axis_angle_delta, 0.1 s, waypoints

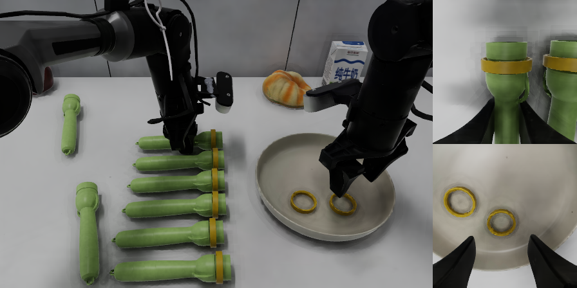R 329 -209 65, -3 -1 -100, 46 -89 0, 52. L 455 36 16, 8 -10 -99, -100 -3 -8, 19. Camera 10 -10 429, 73 -1 -68, 0 -100 1

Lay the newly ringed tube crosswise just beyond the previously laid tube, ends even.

right position: 0.0 0.0 -0.1; rotation: 0.98 0.15 0.16 0.4; gripper: 5.1
left position: 0.0 0.0 -0.1; rotation: -0.01 -0.13 0.99 0.2; gripper: 0.6
